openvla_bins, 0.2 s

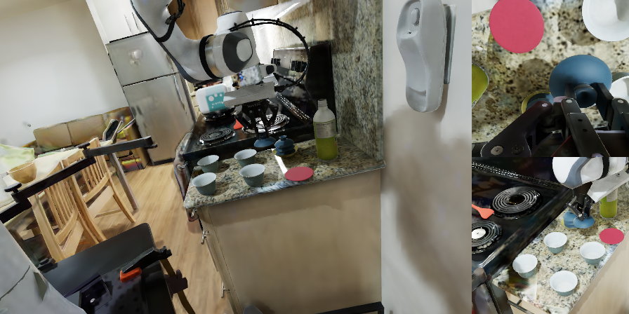R 85 -71 787, 28 83 49, -95 15 29, 27. Camera 393, -23 -89 -38

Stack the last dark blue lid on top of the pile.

152 111 155 128 128 129 1
